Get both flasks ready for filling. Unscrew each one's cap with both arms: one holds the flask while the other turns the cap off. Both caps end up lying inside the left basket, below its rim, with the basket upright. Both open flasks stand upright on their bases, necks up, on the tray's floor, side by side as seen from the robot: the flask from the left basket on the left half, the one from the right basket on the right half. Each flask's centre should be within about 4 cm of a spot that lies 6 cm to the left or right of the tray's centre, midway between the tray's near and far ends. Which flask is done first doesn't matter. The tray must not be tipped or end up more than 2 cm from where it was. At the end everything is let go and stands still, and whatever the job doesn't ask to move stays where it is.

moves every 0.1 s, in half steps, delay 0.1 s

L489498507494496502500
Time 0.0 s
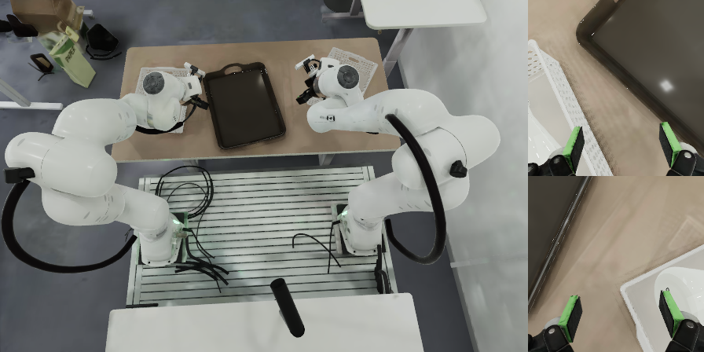C569 R540759443477584549576484563082e595649323 L429765438515588545587510452082e390649318

L477498512490490503500
L454492531477480506500
L439492538469472510500
L420486552457466509493
L412484558453462509493
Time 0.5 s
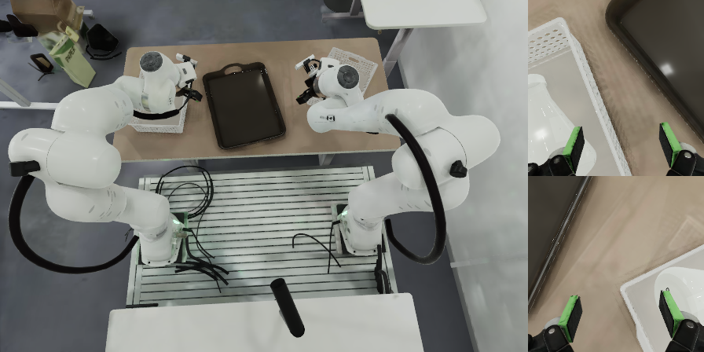C569 R540759443477584549576484563082e595649323 L418764443504596529594506466081e391650324

L405484561450460504493
L409484562450460502500
L422484555454466499500
L432484549460472497500
L458488533472480496500
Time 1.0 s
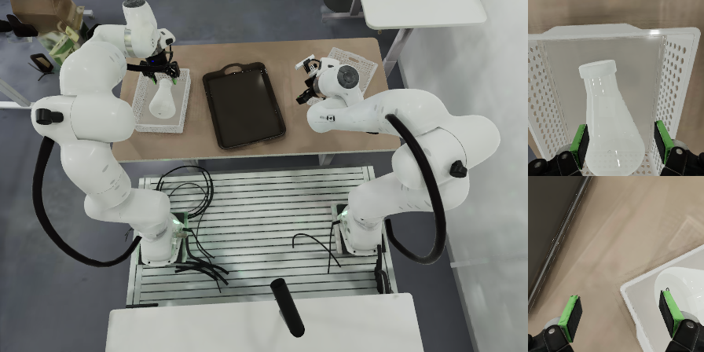C569 R540759443477584549576484563082e595649323 L394761457499599487600501499072e391656351

L470490522482486497500
L491494509492494497500
L498494502
hold
hold
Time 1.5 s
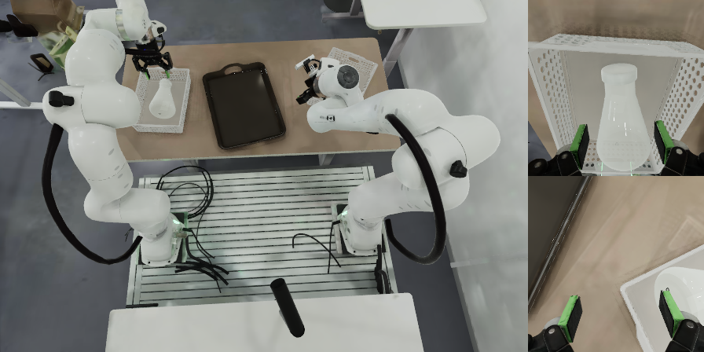C569 R540759443477584549576484563082e595649323 L389759461502597475600500507072e390663363

hold
L502510500
L502520502
L502546506
L501560508
L501568508
L501564508
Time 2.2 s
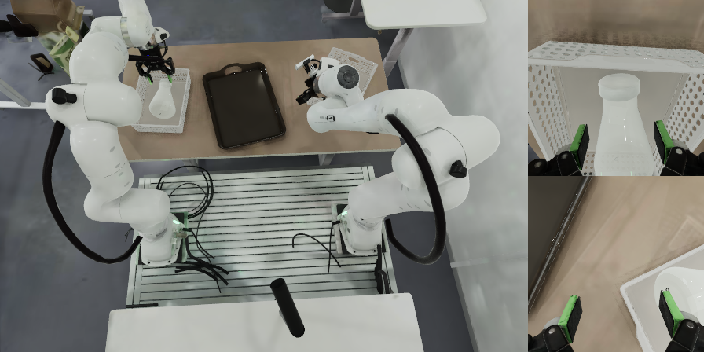C569 R540759443477584549576484563082e595649323 L389769462502597475600499507072e390664365

L502548506
L502536504
L502516502502500500460
L500510502502500500460
L500504502500500500460
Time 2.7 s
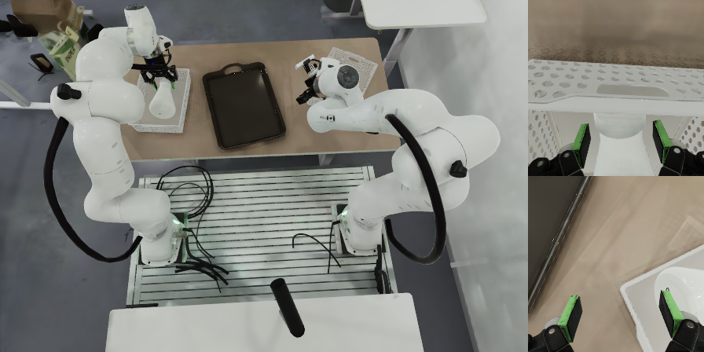C569 R540759443477584549576484563082e595649323 L389779462502597475600499507065e391667369

L500502502500500500460
L500500502500500500460
L500500502500500500460
L500500502500500500460
L500486502500500500460
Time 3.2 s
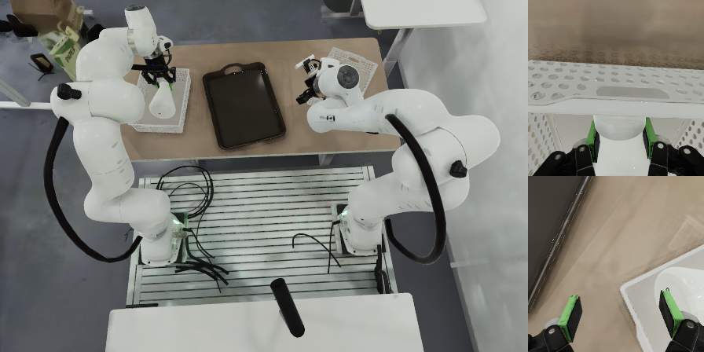C569 R540759443477584549576484563082e595649323 L389779462502597475600500507047e391667368

L500470502
L502436500
L502416498502502500490
L510402497508512501490
L519404493514522501490
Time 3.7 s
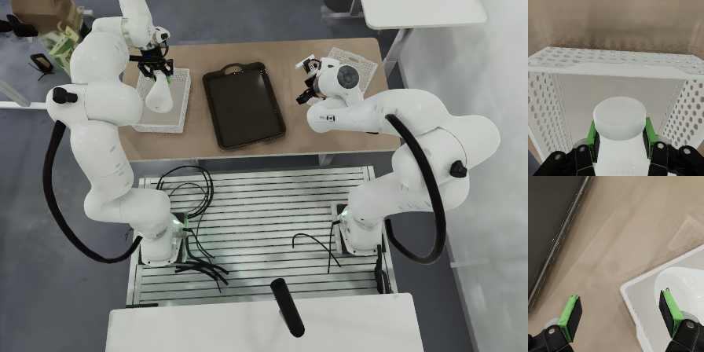C569 R540759443477584549576484563082e595649323 L390765463502597477600499505047e391663363

L537420487522534500490
L545436483528544498490
L555456482532550494490
L560464480533552490490
L568468481533552484490
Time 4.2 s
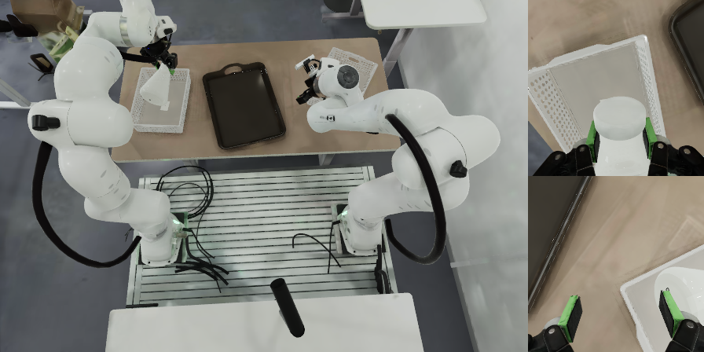C569 R540759443477584549576484563082e595649323 L402746460501600500594499467047e392654344

L572468479531552482490
R492498501500492500500 L574468477529552480490
R484498501500486502500 L578470477528552478490
R468496504498470504500 L580472478524552472490
R458494505498458504500 L582472476522554470490
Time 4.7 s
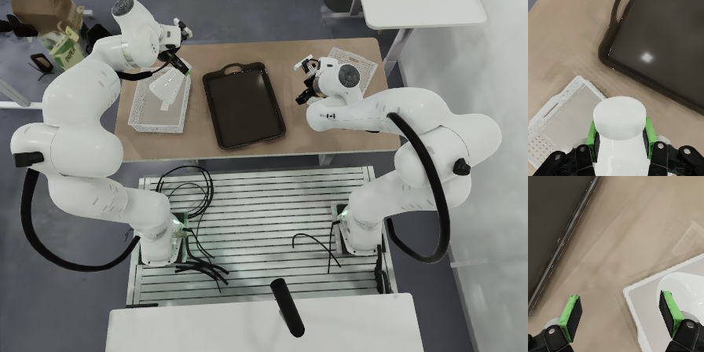C569 R538758443473584547571484569082e597649325 L421738454524595521567499426047e391650326

R443492506496446506500 L584472478520554467490
R435490507497440508500 L586472476516552467490
R427488507495436512495 L588472474512552467490
R425488511497436514495 L588470476509554465490
R419486512497440520494 L584474480505550462490
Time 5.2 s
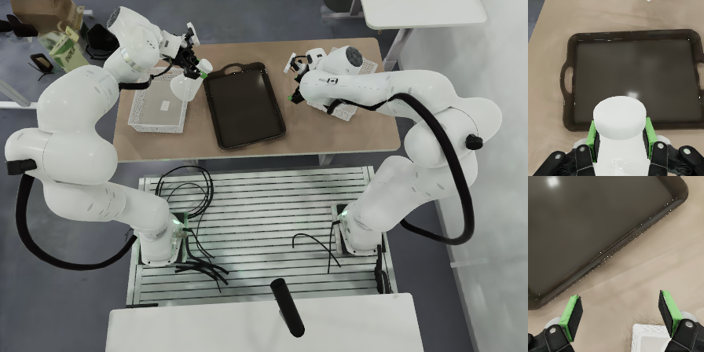C569 R523756443450583525528489595079e600650336 L444730446560579513522499403047e389650324

R417488512496444524500 L577478483503546460490
R413488510494448532500 L559492488503534454490
R411484514489452537500 L547504489500526448490
R409484516487460545500 L522532498496514444490
R407484515484468549500 L510546503494506439490
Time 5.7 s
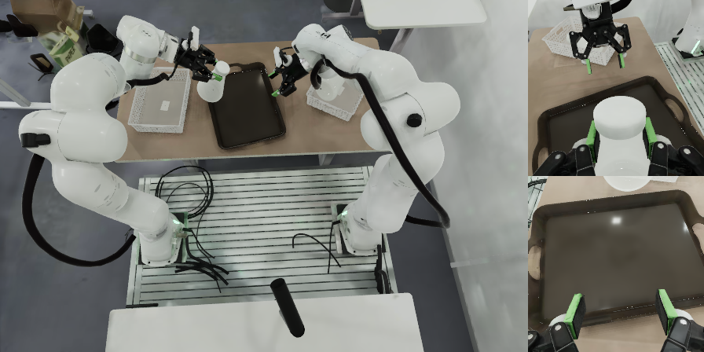C569 R500752444425565489482496598075e579654349 L461729441587548490489499401047e392652338

R409484512482478555500 L502560504496500446490
R411482512480484557500 L502564502495500454490
R425484511480490553500 L504554502498500470490
R435488511481494545500 L502550504499500480490
R455488507488498531500 L500534502499500492490
